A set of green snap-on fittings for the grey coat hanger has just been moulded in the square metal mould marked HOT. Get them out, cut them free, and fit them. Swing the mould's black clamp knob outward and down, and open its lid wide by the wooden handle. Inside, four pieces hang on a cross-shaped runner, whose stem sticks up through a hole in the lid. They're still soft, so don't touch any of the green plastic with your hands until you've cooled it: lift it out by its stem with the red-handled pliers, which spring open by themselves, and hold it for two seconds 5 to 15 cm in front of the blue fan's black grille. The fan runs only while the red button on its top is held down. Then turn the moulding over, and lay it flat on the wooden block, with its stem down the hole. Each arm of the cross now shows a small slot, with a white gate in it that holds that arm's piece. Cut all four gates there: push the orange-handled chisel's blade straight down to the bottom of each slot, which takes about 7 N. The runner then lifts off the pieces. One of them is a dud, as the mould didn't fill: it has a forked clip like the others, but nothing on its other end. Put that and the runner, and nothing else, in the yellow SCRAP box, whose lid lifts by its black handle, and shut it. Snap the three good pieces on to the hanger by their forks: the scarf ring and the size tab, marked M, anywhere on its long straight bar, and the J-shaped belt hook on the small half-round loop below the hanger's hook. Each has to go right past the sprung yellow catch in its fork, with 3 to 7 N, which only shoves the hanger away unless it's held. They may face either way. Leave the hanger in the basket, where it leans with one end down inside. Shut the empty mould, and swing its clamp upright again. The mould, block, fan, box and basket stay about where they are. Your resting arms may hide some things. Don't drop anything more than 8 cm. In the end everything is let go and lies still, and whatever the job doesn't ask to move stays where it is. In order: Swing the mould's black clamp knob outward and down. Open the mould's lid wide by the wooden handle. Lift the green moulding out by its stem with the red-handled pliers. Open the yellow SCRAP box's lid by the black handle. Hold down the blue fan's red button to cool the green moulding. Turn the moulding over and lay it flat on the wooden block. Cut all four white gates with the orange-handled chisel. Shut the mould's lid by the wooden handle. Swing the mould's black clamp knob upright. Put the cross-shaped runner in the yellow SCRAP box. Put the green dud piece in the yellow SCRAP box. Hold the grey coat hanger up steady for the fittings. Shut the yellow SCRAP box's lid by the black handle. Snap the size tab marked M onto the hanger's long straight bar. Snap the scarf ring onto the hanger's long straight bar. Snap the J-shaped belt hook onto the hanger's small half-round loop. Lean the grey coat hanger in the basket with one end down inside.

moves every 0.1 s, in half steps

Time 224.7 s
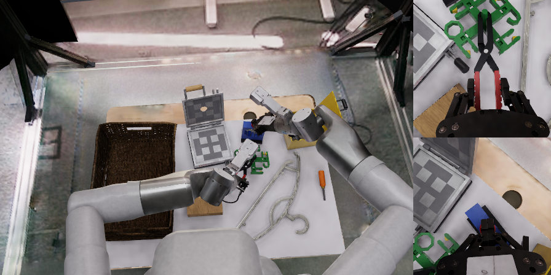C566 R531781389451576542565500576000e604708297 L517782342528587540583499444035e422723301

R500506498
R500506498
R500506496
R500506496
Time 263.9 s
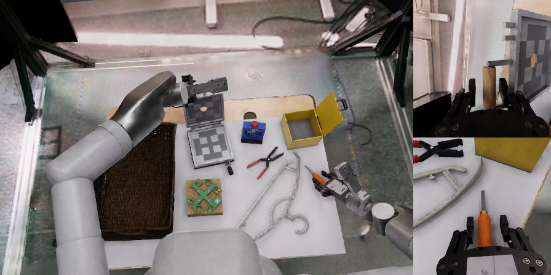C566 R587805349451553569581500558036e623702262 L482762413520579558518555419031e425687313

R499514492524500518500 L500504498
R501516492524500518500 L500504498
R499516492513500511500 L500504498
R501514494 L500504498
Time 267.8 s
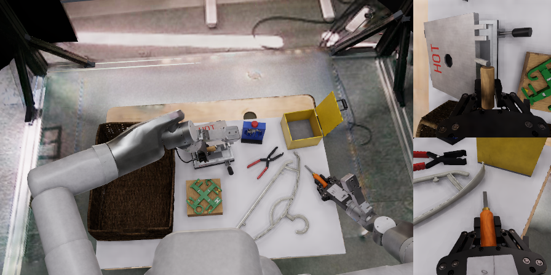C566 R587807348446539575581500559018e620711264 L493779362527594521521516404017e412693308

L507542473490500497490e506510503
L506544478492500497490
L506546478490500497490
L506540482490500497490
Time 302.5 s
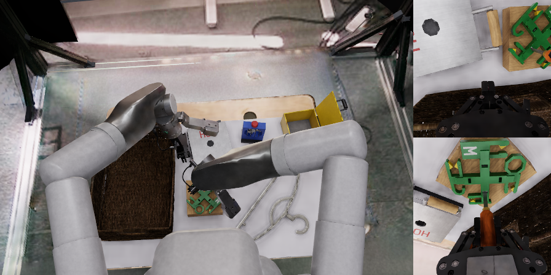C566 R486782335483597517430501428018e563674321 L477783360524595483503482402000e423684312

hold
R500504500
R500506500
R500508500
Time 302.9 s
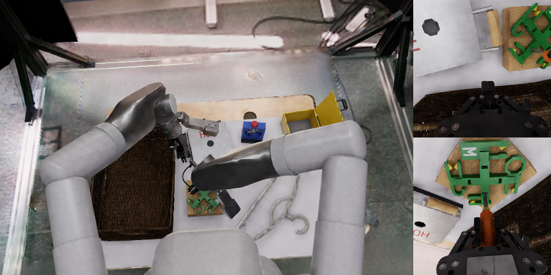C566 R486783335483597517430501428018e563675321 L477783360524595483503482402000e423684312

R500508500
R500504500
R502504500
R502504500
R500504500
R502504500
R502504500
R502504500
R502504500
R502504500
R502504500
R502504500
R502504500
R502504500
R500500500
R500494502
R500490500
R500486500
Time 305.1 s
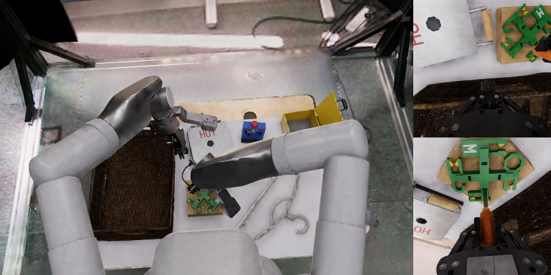C566 R486780335483597516430500429018e564673321 L475773359525595484505482402000e418677310

R510464503493510507490 L461450472507484495500
R511462507495512510490 L453458469507482495500
R515478508491516511490 L453468465509480495500
R521492508489520513490 L450478459511478495500
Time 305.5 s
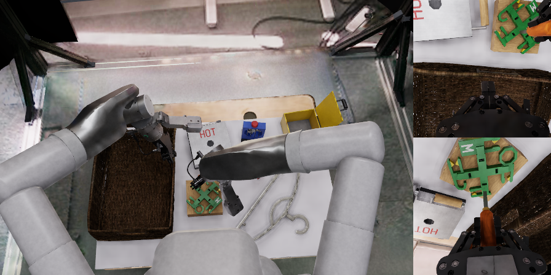C566 R488775336479597513425492435018e570671319 L467766354529595492516487402000e404672302

R523498508489520513490 L452484459509480495500
R524500504487520513490 L452482459509480493500
R523502506487522513490 L448482457509478493500
R523502506489520513490 L452484461507480495500
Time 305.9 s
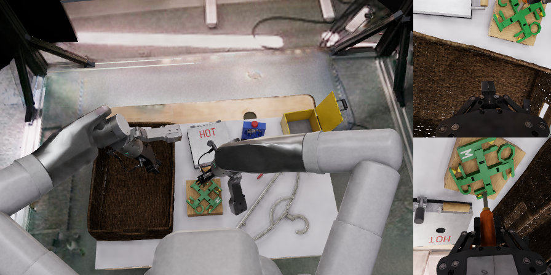C566 R492775337472596508417480448018e579673317 L457764346533594503531492405000e388672288

R523502506487520513490 L454482461509480495500
R525502507485522513490 L450482459511476493500
R523502508489520513490 L452484461509478493500
R523502508489520513490 L452484459509480495500
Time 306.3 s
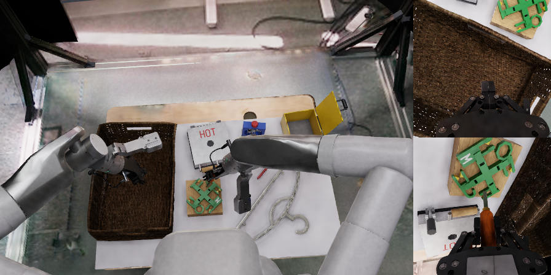C566 R497775339464593504413468462018e587676314 L447760338535593514545497411000e376675271

R525502507487522513490 L448484457509476495500
R523502508487520513490 L452486461509478495500
R527504511487524515490 L476492480504488496500
R533504511482528516490 L495498493
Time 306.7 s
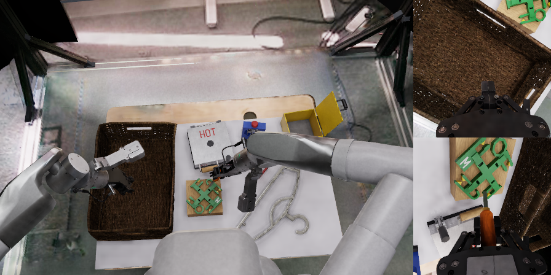C566 R502776340454589501413454481018e595679309 L439758332535591524556500417000e371680254

R537504512480532518490
R537504514482532518490e548530462
R537504514482532518490e544530462
R535502511480530520490
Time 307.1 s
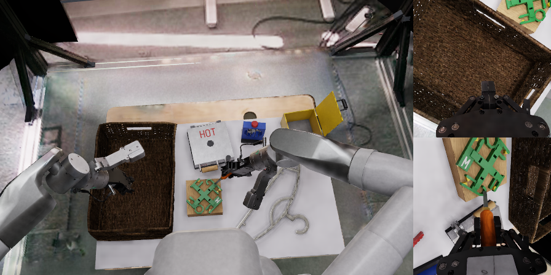C566 R508777342444583500417444504018e603684303 L439758332535591524556500417000e371680254

R537504512482530520490
R539506514482532518490
R539506512480532518490
R539506512482530518490
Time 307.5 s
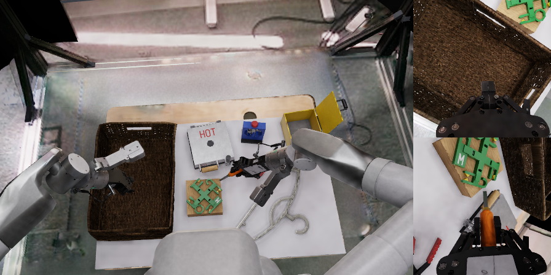C566 R515777344431573504432434532018e610687295 L439758331535591524556500417000e371680254

R541508510482530518490
R543508508482530518490
R543508510482532518490
R543508510480532518490
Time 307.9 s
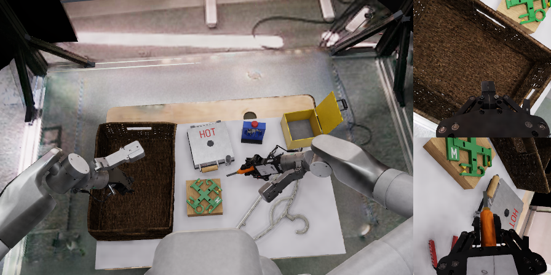C566 R523778346423563511451431554018e614690289 L439758331535591524556500417000e371680254

R545510508480530516490
R547510509482530516490
R548510507482532518490
R548512505482532518490
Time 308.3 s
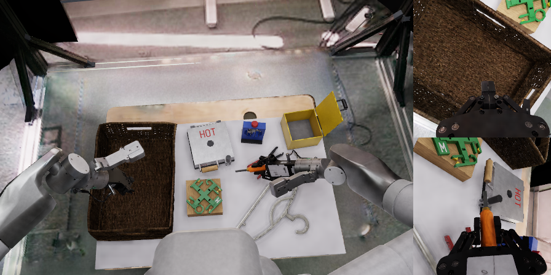C566 R531780348419555520474435571018e617692284 L439758331535591524556500417000e371680254

R550514505482530516490
R550512505482530516490
R552512505482532518490e513514469
R554514503482532518490e511514469
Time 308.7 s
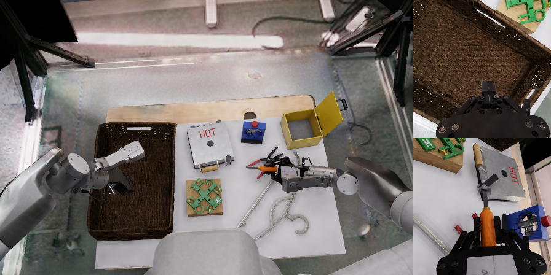C566 R539782349418548530495442581018e619694279 L439758331535591524556500417000e371680254

R556516501482532516490
R556516501484532517490
R558518502484532517490
R560520498482530516490
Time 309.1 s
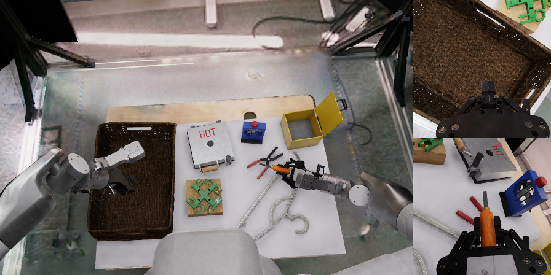C566 R552785349421541545525455586018e621695275 L439758331535591524556500417000e371680254

R562520498482530516490
R564522498482532516490
R565522496482532516490
R565522494483530514490
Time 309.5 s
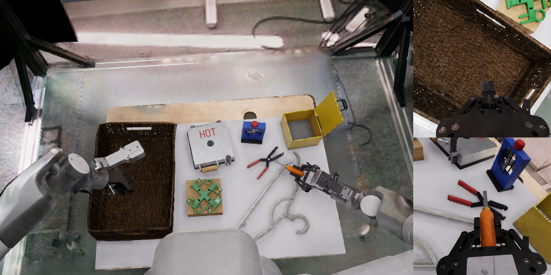C566 R564789350427538557549470582018e621696272 L439758331535591524556500417000e371680254

R565522494483530514490
R565522494482532516490
R565522494484532517490
R565522492485530515490
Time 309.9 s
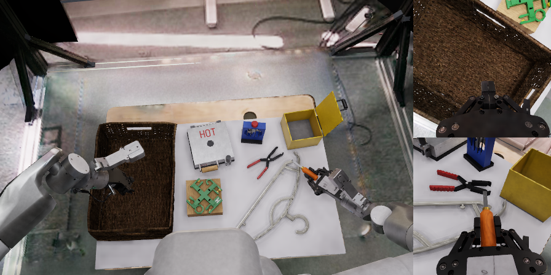C566 R577793349437537568570487571018e622697271 L439758331535591524556500417000e371680254

R561528494485528515490
R553530495487524513490
R537526496489518509490e499514490
R516526498494508503490e498520496
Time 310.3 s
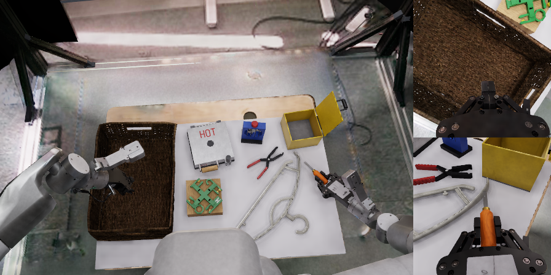C566 R586799348445539574580499560018e621700270 L439758331535591524556500417000e371680254

R510524501
R504524500500502502490
R502518502
R500516500
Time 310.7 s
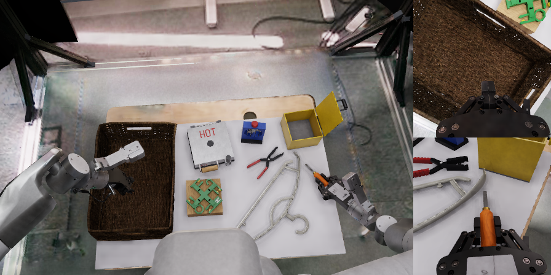C566 R587803348446539574581500559018e620703272 L439758331535591524556500417000e371680254

R502514502
R502514502
R500512502
R500510502
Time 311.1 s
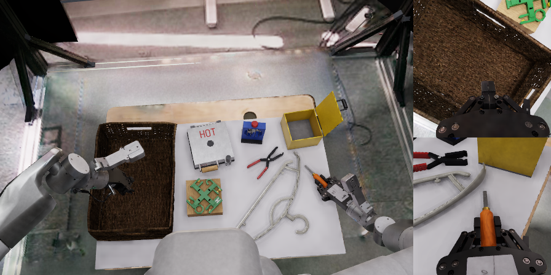C566 R587806348446539574581500559018e619706273 L439758331535591524556500417000e371680254

R500504504
hold
Re503502490
Re503502490
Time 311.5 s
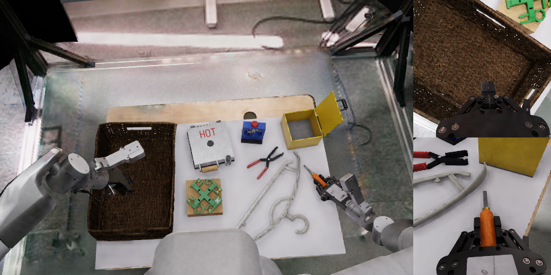C566 R587807348445539574581500559018e619707273 L439758331535591524556500417000e371680254

R504498500
R504498500
R504498500
R504498500
R504498500
hold
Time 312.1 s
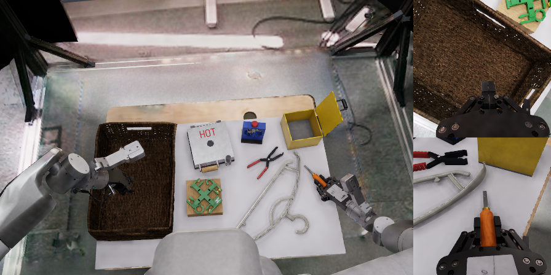C566 R587807348446539575581500559018e619707272 L439758331535591524556500417000e371680254

hold
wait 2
R500500502500500500514
R500500502500500500512
R500500502500502500509
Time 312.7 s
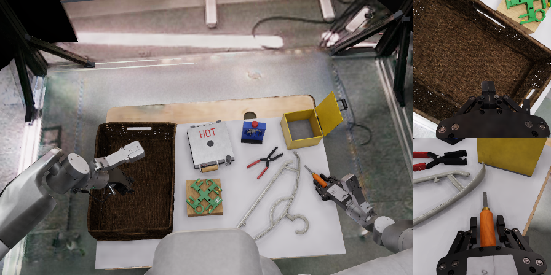C566 R588807348446539575581500559027e619707272 L439758331535591524556500417000e371680254

hold
hold
hold
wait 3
R498482500
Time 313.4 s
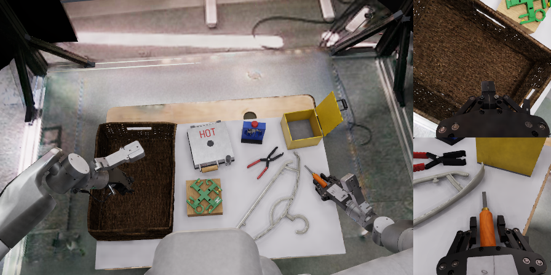C566 R587806348446539575581500558028e619706271 L439758331535591524556500417000e371680254

R500464500
R492440499500494496500
R480426500501490494500
R460444502501482488500
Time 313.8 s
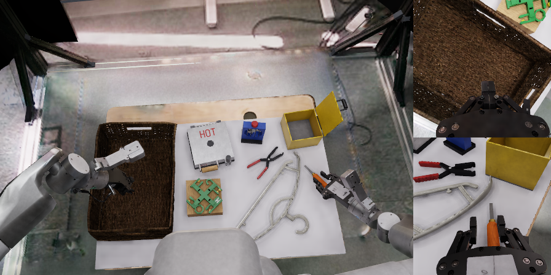C566 R584797347443543571577497564028e623698267 L439758331535591524556500417000e371680254

R440472498502472482500
R430484499502468480500
R432486499502470480500
R430486499502470480500
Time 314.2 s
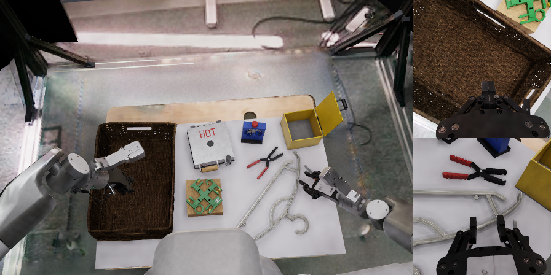C566 R570795345436553556559487579028e624694265 L439758331535591524556500417000e371680254

R428488497500468480500
R428488497500468482500
R428488499502468482500
R424488497500468480500
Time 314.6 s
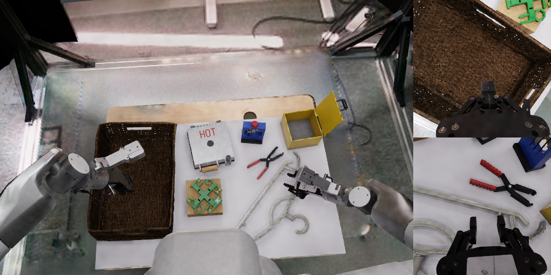C566 R559794343434562543540481590028e623693267 L439758331535591524556500417000e371680254

R422488496500468480500
R422486496502466482500
R422490494500466482500e489520531
R424490497500466480500e484522537
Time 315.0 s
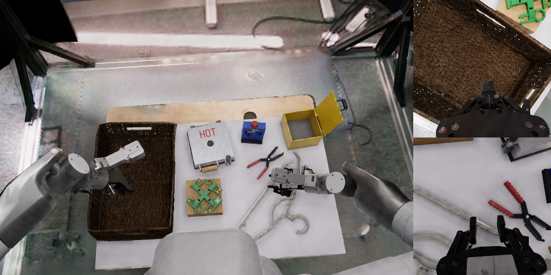C566 R543793341438574525511477597028e621696274 L439758331535591524556500417000e371680254

R420492492500468482500
R423492490498466482500
R422490492500466480500
R422488496502466480500
